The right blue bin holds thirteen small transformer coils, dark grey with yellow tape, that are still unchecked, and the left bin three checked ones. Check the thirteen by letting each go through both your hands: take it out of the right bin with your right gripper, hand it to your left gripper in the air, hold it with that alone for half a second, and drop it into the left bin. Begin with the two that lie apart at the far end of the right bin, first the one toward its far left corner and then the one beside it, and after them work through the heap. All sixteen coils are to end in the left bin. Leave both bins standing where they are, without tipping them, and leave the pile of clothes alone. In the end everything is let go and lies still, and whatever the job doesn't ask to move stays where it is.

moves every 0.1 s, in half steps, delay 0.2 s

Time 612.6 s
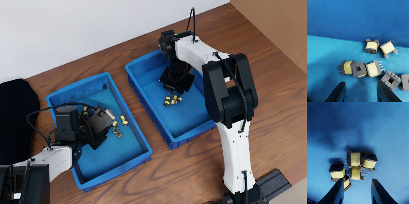C558 R518697379499600499590501456025 L461698350542562566568527432032

R498518490497508510500
R500512496498506508500
R502514496497504505500
R504516497497504505500
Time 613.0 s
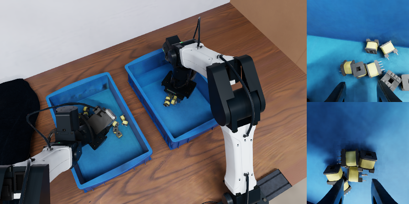C558 R518700377494600501586506450025 L461698350542562566568527432032

R505520496497502505500
R505522494495502504500
R505516496495502504500
R499506497498500504500
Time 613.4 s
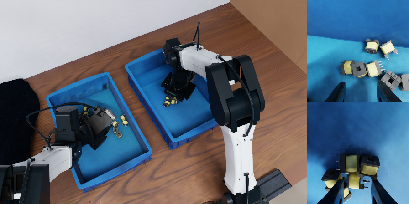C558 R518703377493600501586507449025 L461698350542562566568527432032

R496502500502498501500
R494498499
R496496498
R497496496
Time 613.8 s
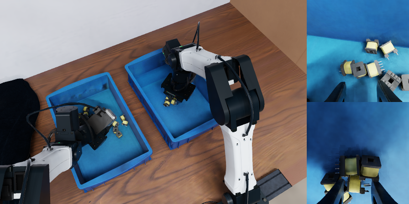C558 R518703377492600502586507449025 L461698350542562566568527432032

R496496498
R496496498
R496496498
R496496498
R496496498
R496496498
R498496499
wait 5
R499498502502500501485 L499498502500500500514
R499498502502500501485 L499498502500500500514
R501498498500500500493 L499498502503500499507
R501498498500500500495 L501496503
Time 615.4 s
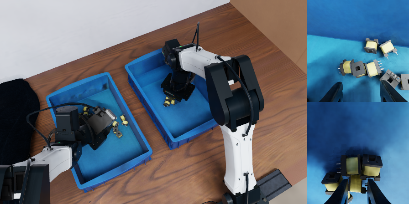C558 R517703377492600502586508449016 L461698350542563566568527432042

R500498500500500500495
R500498500500500500495
R502486501503484506505
R505476503505470512500
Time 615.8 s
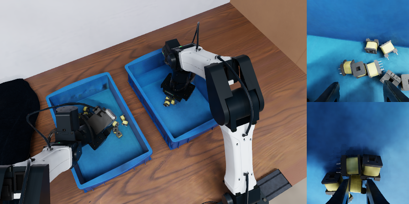C558 R517703377492600502586508449015 L461698350542562566568527432045

R505460498506456514500
R506444501509450518500
R504436502510448519500
R498432504511446522500
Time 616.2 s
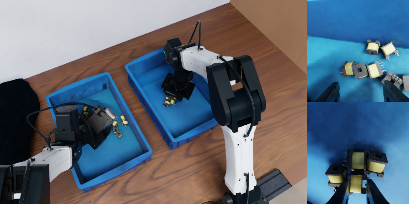C558 R517701376488599501591512461015 L461697351542562567568528432045

R490430506513444523500
R484422514517444524500
R477418518520444526500
R474418516519444528500
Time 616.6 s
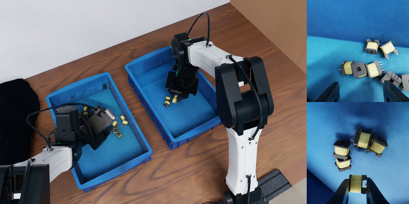C558 R517694373479598496597520484015 L461698350542562567568528432045

R473422513519444528500 L504470502505504491500
R473426513518446525500 L507440504508508484500
R479440514516460522500 L507436504509508482500
R479446514517462520500 L522422509512510481500
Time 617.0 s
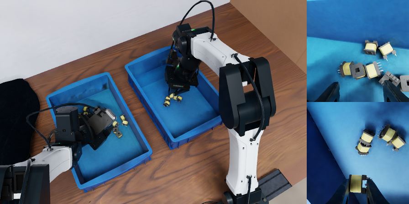C558 R513685373470595493595531510015 L462697350544561566567527431045

R478452509512462520500 L531418514513510480500
R478454509513464518500 L534418518513508480500
R477458510512462520500 L547412527516510479500
R477466506510462519500 L558408532516510477500
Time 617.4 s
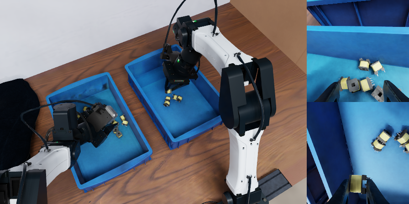C558 R510677372464593491588537529015 L466689350552554566566523428045

R476472508509462518500 L565414531516512477500
R476478508507462517500 L568424533515510476500
R478480507506460519500 L571436537512510477500
R478480507509462518500 L571452537508508477500
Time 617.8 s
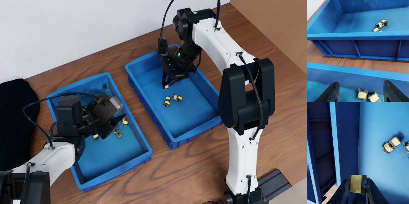C558 R508671372459590488579542545015 L475679353561543566564523426045

R482486509508472515500 L573478542505510478500
R486494511505482512500 L572502544500508478500
R488502510503490508500 L566512546499508479500
R491504509501494507500 L564514547499508479500
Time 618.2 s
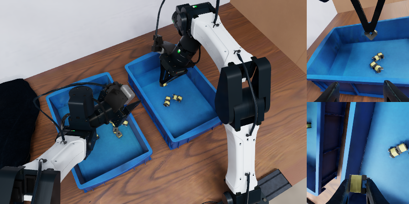C558 R506667372456588484569545557015 L488668359570528566561524425045

R492504507500496504500 L555514546501508480500
R494504508500496504500 L546516542500506482500
R495504506 L538520535497504485500
R496502503 L525518526497502489500
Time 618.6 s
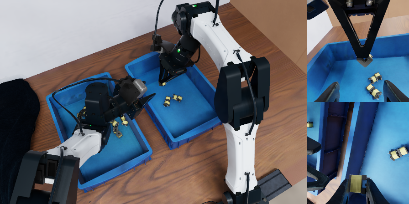C558 R505667372455588483567545559015 L498668365576518562559521422045

L520516526497500494500
L517514527
L517514527
L516518526
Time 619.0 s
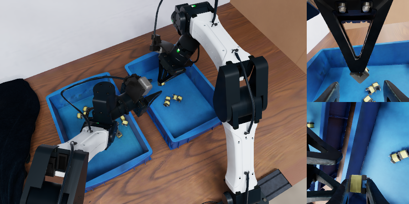C558 R505668373454587483566546560015 L503669368578514561558518421045

L512522524496496500500
L511526526493496501500
L510526528493494501500
L507524526496494500500
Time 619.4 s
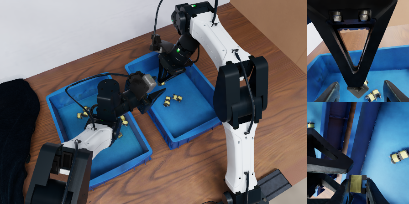C558 R505668373454587483565546560015 L506668370580513559557518420045

L502522522496492500500
L496522521496492500500
L494520520497492501500
L494520520497492501500
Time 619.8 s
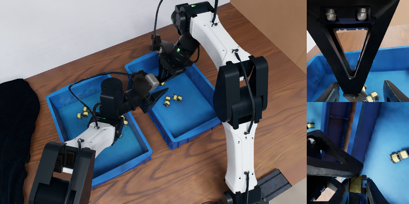C558 R505668373454587483565546560015 L508669370580513558556517419045

L494520520497492501500
L496518516497494501500
L496510512
L499502506
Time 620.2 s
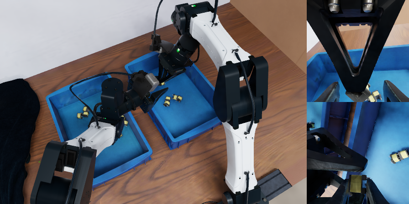C558 R505668373454587483565546560015 L508671372579513560558517420045

hold
hold
hold
hold
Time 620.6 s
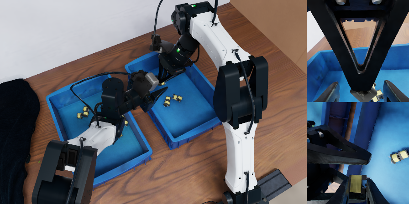C558 R505668373454587483565546560015 L507671373578514561559517421045

L501502498500500500464
L501502498500500500464
L500502500499500502483
hold
hold
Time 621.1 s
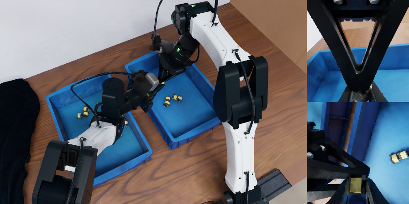C558 R505668373454587483565546560015 L508672373578514561559517421014

hold
L498500499500500500506
L497498501
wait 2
R503498499500500500524 L498500499
R503498499500500500524
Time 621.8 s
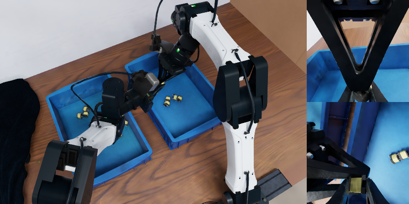C558 R505668373454587483566546560015 L508672373578514561559516421014

R509488505502500501513 L492506498
R514478507 L485514499
R530490520514496491500 L465512480496496507500
R547510536524490483500 L444512464492490516500
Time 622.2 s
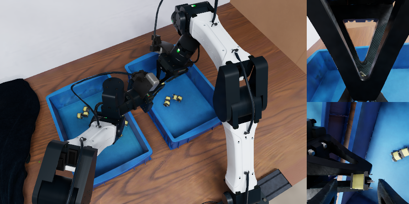C558 R505667372455587481566547559038 L508672373578515561559516421014

R558538535526486475500 L422500450492488520500
R562552528528484472500 L414450453503488520500
R558552514521486473500 L424426460511490517500
R554544505523486474500 L426438459509492518500
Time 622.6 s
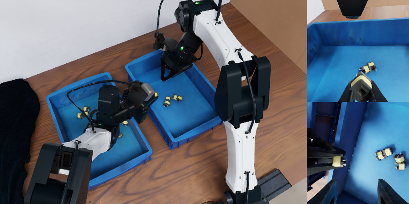C558 R510670376461591488566537565038 L500681366574528561561511421014

R548536507529486475500 L426462452503492520500
R546532503526486475500 L426474452501492519500
R542536502525486474500 L422478455504492518500
R538542501525486473500 L419484456504492518500
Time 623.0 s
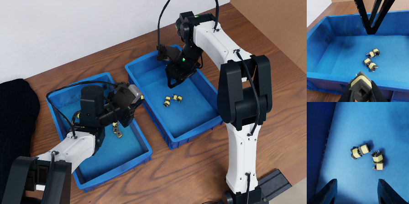C558 R516681378473596495565522572038 L489676360568536564563515424014

R534540500525486474500 L424488456502492517500
R525528495516490481500 L426504459501492519500
R514516494511492488500 L432516462501494519500
R508508497508494493500 L437522465501494519500
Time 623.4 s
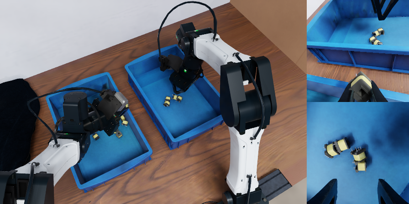C558 R521691379483599504563507577038 L477678353561545565566517427014

R504500497507494495500 L446536470499492520500
R502494496506496497500 L458536476499492520500
R502492496506496497500 L465534480500494518500
R499490497505496498500 L470524484500496513500
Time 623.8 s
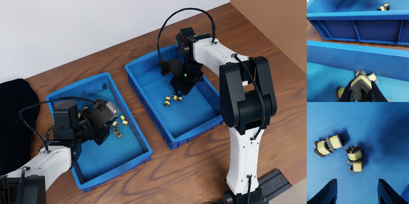C558 R523694379486599506562504578038 L469685349554553566567521429014

R499490497505496498500 L476528485499496511500
R499490497505496498500 L484532487497496510500
R499488497505496498500 L487538486495496509500
R500488500 L490536488496496507500
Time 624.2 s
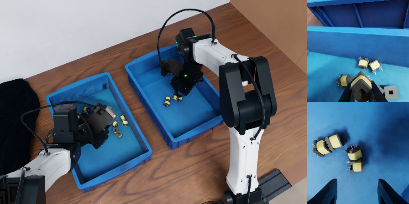C558 R523694378487599506562504578038 L466689348549557567567525430014

R499492502 L496538487496498507500
L498534487496498507500
L499532488495498506500
L500532487495500504500
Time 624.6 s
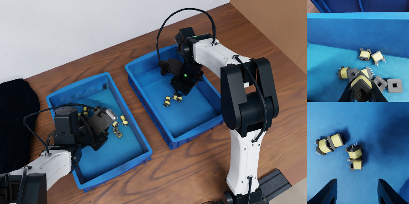C558 R523692378487599508561501579038 L464693348544559567568527432014

L505530487
L505524487
L505518487
L506514488
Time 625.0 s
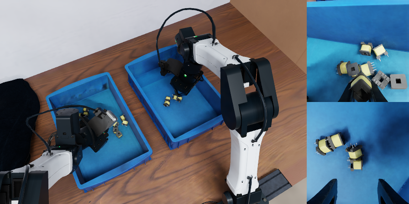C558 R523692378487599508561501579038 L463695348542561567568527432014

L506514488
L506514488
L506512489
L504506493
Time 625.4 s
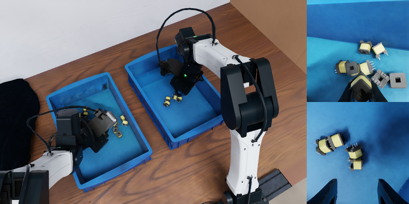C558 R523692378487599508561501579038 L463696347542561567568528432014

L505500496
L504498497
hold
hold
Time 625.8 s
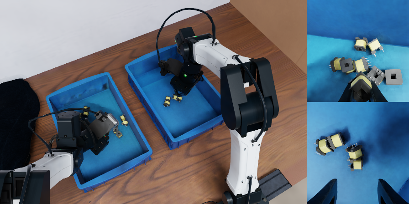C558 R523692378487599508561501579038 L463698346542562566568527432014

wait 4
R498520499 L502498501500500500519
R496534498 L500498500500500500519
R497542494 L500498500502500501511
R499534493
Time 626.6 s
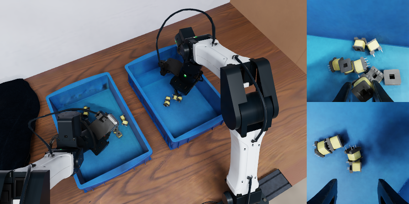C558 R522693379487599510561500580038 L463698346542562566568527431026

R501534494
R501538494
R502542492494502499500
R503544490492502498500
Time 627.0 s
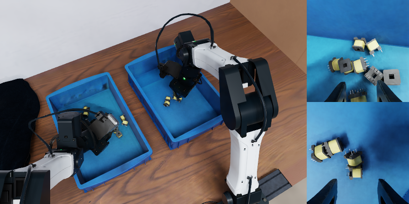C558 R522696379486598511560499580038 L463698346542562566567527431032

R503542490492502498500
R502540492492502498500
R502538492494502499500
R502532492494502499500
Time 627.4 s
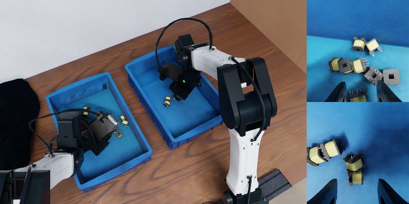C558 R522699379486598511560499580038 L463698346542562566567527431032

R502526492492502498500
R501522494492502498500
R503522495494502499500
R502520496
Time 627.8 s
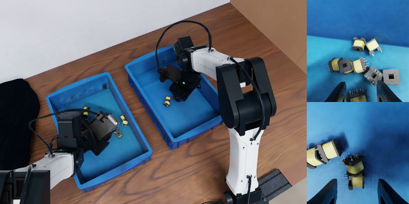C558 R522701379487598511560499580038 L463698346542562566567527431032

R503518495
R502516496
R501510498
R501504498
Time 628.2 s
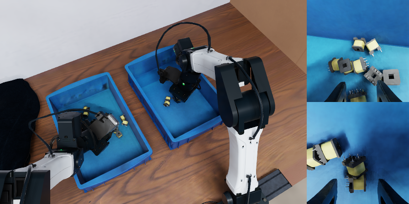C558 R522703378487599509560500580038 L463698346542562566567527431032

hold
hold
hold
R500500500500500500471 L499498502500498500514
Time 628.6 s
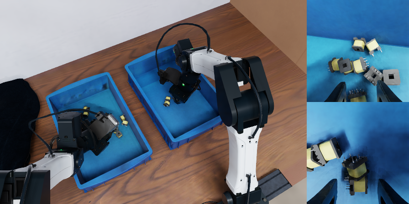C558 R522704378487599508561501579038 L463698346542562566567527431032

R500500500500500500471 L499498502500498500514
R500500500500500500487 L499498502500498500507
R500500500500500500495
R500500500500500500495
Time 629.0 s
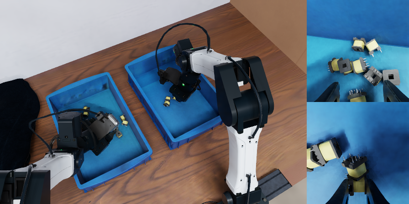C558 R522704378487599508561501579015 L464698346542562566567528431045

R500500500500500500495
R504476497492504507504 L504464505505504491500
R509454496485510515500 L508432506510508480500
R495420502483512525500 L530402516515514472500
R483394516487516529500 L552390522515520467500
R457384514488514532500 L569392536516520465500
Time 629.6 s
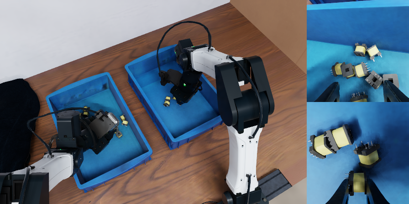C558 R523701374486599500562509578015 L465693346545559567567528431046

R436384505488514532500 L586394543517522464500
R431400502488514532500 L592414543516520465500
R434416502487512529500 L591438543510520467500
R437434496487510525500 L575472537501516471500
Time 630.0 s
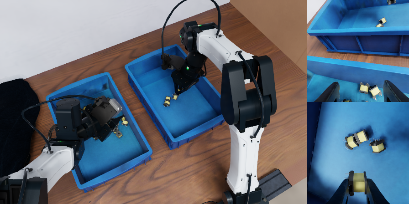C558 R519684374473596491566525571015 L474677352558543569565526429046

R439440495488510523500 L572504540498516474500
R442438495486510522500 L574514543497514476500
R445440496486510522500 L572516544499514477500
R459458501493506519500 L568520542499514477500
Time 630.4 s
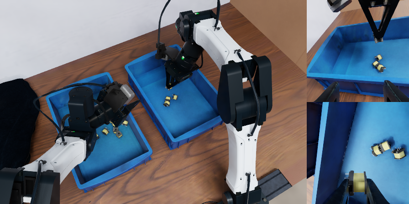C558 R511674373462591485567538564015 L487668359568528568563525426046

R474474502498504512500 L558524539498514478500
R484482501500502509500 L551530536496512482500
R487484502 L543530529495512484500
R489486503 L528528519495508488500
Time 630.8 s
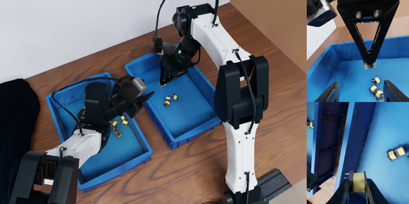C558 R506670372456588482566545560015 L497667366574517565561522424046

R491486504 L522526518492506494500
R492488503 L521526520493506496500
R495492502 L523526521494504499500
R497496501 L521534516492504498500
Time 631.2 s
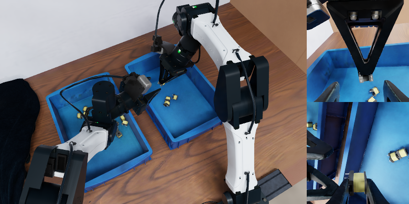C558 R506668373454587483566546559015 L502667369577513563560520423046

L519538516491502500500
L515538519491502500500
L514536521493500501500
L510534519493500501500
